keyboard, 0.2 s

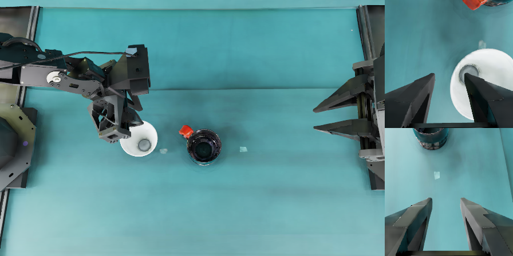R 212 487 151, -72 70 5, 8 1 100, 26. L -119 581 190, 45 89 -6, 15 -15 -98, 28. Camera 680, -2 96 27, 100 2 0

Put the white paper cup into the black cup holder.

R> z2 L> a2 f16 s3 e1 x1
